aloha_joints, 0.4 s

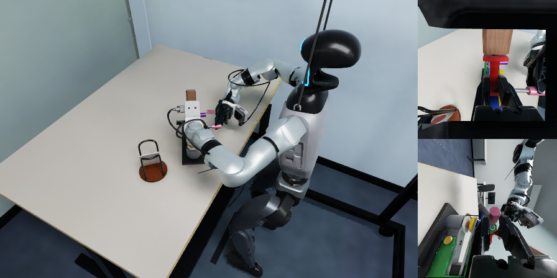R joints -86 -38 107 30 -33 -46 -52, 256 66 140, -16 99 -5, -2 5 100, 16. L joints -52 79 -46 -13 -71 18 -22, 332 111 166, 55 -71 -44, -80 -60 -2, 14. Camera -94 711 843, 35 -59 -73, -86 -52 1
[-0.899, 1.387, -0.797, -0.221, -1.245, 0.320, -0.388, 0.17, -1.502, -0.668, 1.862, 0.518, -0.572, -0.804, -0.906, 0.20]

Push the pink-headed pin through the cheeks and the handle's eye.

[-0.902, 1.383, -0.803, -0.218, -1.242, 0.333, -0.396, 0.00, -1.573, -0.767, 1.861, 0.313, -0.528, -0.675, -0.695, 0.00]
